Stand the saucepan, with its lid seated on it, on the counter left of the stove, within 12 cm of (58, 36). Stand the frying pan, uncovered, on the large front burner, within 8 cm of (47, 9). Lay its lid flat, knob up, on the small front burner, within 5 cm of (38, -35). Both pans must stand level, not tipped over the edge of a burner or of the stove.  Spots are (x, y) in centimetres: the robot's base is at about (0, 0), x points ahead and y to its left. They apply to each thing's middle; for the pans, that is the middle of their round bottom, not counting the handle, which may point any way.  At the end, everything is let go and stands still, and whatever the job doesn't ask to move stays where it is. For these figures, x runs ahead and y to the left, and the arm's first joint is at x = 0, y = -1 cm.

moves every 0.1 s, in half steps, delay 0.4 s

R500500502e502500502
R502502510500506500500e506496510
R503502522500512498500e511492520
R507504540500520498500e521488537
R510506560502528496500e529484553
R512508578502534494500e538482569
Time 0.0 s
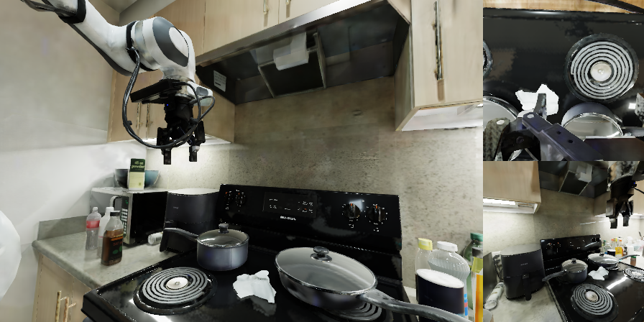C494 R460494374508600498412508547088e423436261

R515512592500540494500e544480585
R515518604500546492500e547482599
R517524615502550492500e549486613
R515532624502554490500e549492621
R512538630502558488500e544498629
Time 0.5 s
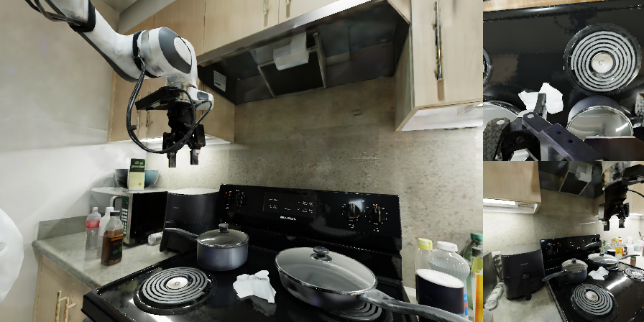C494 R460496380509600498420508559088e425434266

R510546634502560488500e540506637
R506554638504562486500e534514641
R502562638506562484500e526522643
R500568638506560484500e520530641
R494572634509558482500e514538638
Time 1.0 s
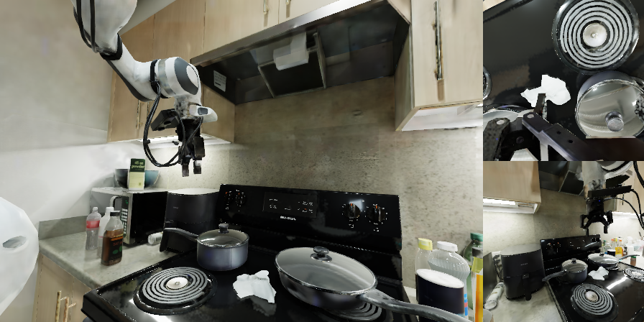C494 R462503399512599496443511582088e432432283

R492574628509558482500e506544632
R489576622510554482500e500548626
R489574612510552482500e495552616
R487570604510546482500e491552606
R487564592510542482500e489552594
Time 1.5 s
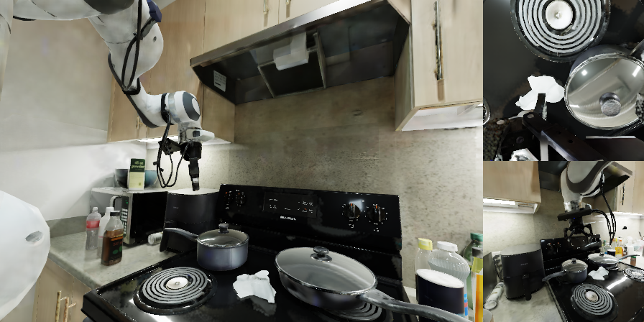C494 R461515418518598494474511596088e437435304

R490556582510536484500e488548580
R492548570510530486500e488542566
R494534556510524488500e489536552
R499520542508516490500e491526536
R503504528506510492500e493516522
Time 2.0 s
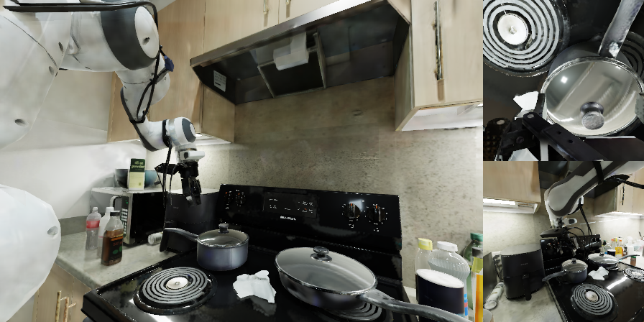C494 R457532437525596492508506599088e436444324

R505494520504506494500
R506490514504504496500
R506490512
R506492510
R504494510
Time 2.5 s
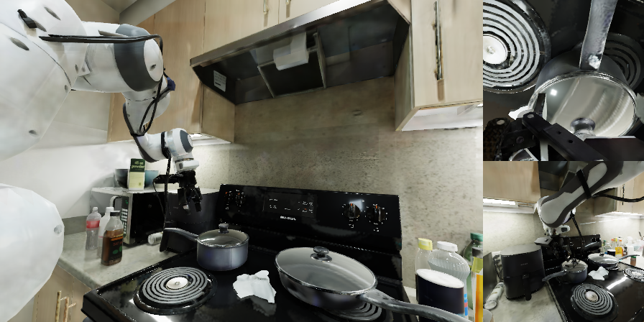C494 R455539444529595492520502598088e435449331

R504496508
R502498506
hold
hold
hold
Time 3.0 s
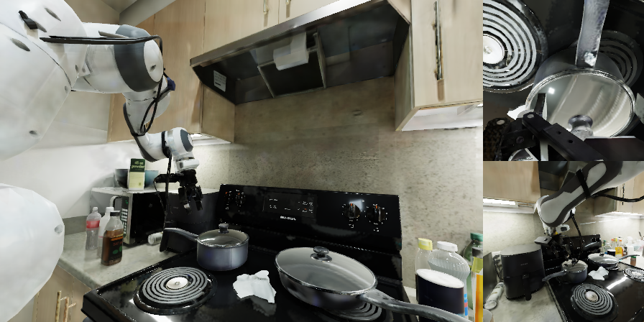C494 R455538445529595493521501598088e435449332

hold
hold
hold
R498530502498500500472
R496558506498500500472
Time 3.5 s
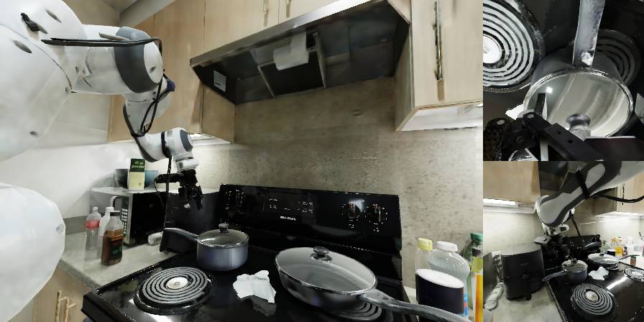C494 R456538446530595493522500598088e434449332

R496556506500500500475
R498574506500502500485
R498582502500502500494
R498588500
R500594496
R500588496
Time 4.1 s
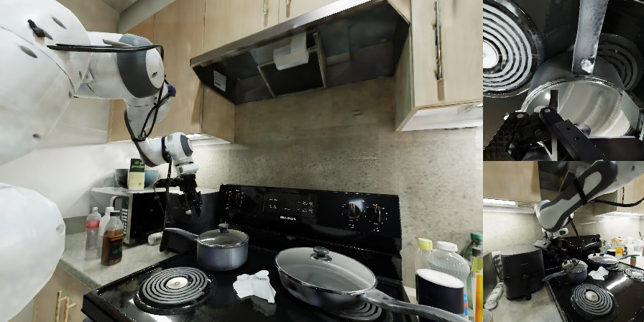C494 R455544446530595493522501598063e434451335

R500578494
R500560494
R508544490
R514532488
R518524489
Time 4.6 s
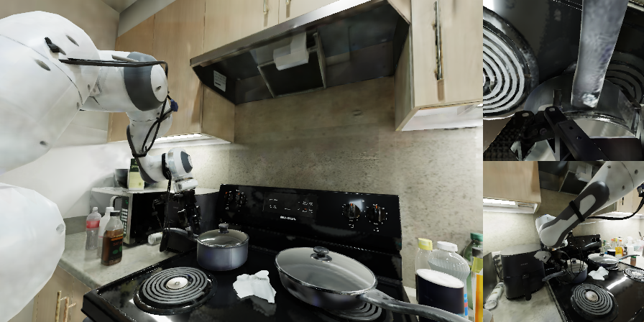C494 R455560447530595492523501597060e434456339

R518520489
R516518488
R510514488
R512510488
R514506488
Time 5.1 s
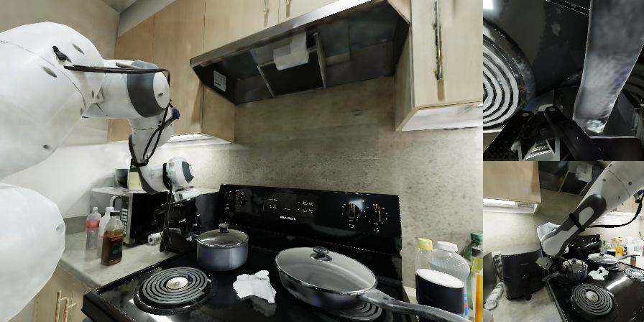C494 R457568447531595492523501597060e435458342

R518506487
R516504488
R512504488502498504487
R506502488502498504487
R502502490502498504489
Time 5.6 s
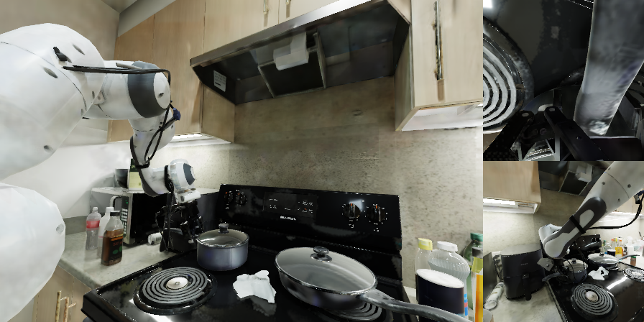C494 R459569447531595492523501597060e435458342

R504502488
R504500488
R502500488
R502496488
R498494490
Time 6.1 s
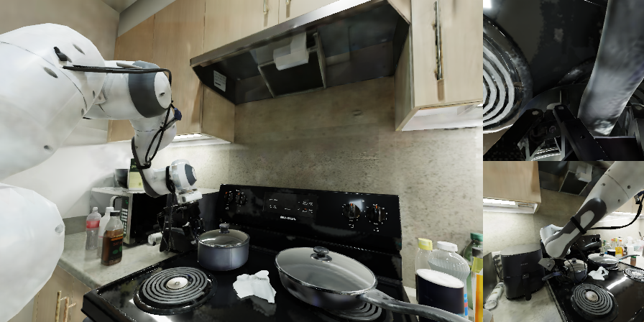C494 R461570447531595492524500597046e436458342

R498494494
R496494496
R496498498
R496500498498500500460
R496502500498500500460
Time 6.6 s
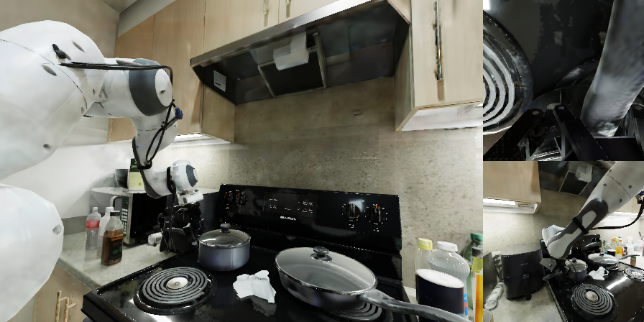C494 R461570446530595493523500597046e436457341

R498502500498500500460
R500502498498500500467
R500502500498500500470
R500502500498500500470
R500502500498500500470
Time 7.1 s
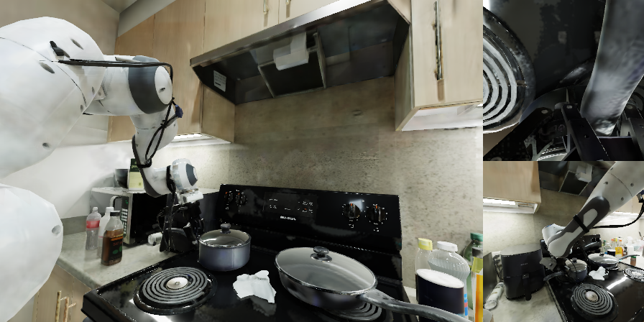C494 R461570445530595493523500597032e437457340

hold
hold
hold
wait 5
R500488502
R500476502
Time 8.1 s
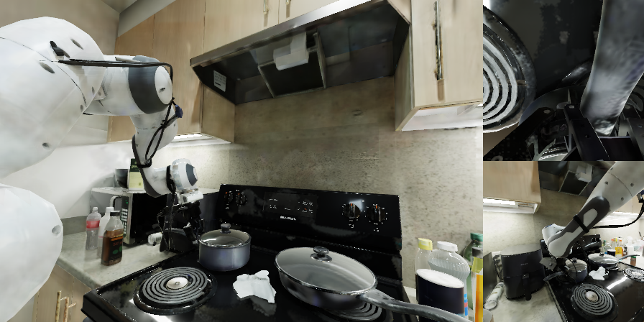C494 R461570445530595493522500598030e437457340

R490450502
R482424503
R454420501504494500490
R432418496506486498490
R418422490508482496490
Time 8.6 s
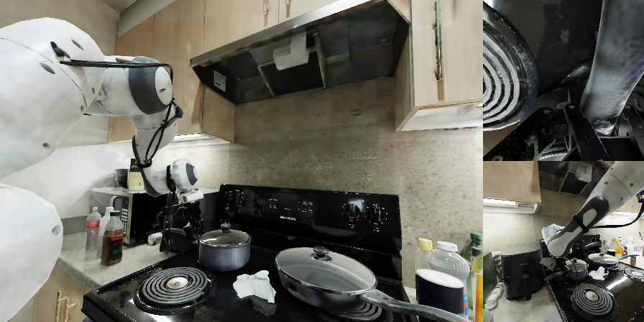C494 R461569444530595491523502597030e436457340

R413434476508472496490
R413444462508464496490
R435452460508464494490
R439454458512460494490
R441454458514456494490
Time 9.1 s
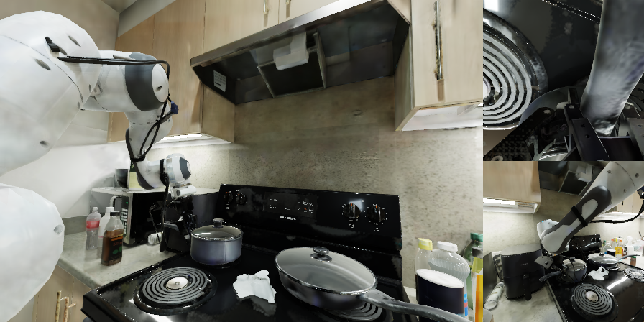C494 R451564444528595491517504598030e434455338

R451454465514462494490
R445454462514458496490
R437454460514454496490
R451454471516460496490
R445454466516458496490
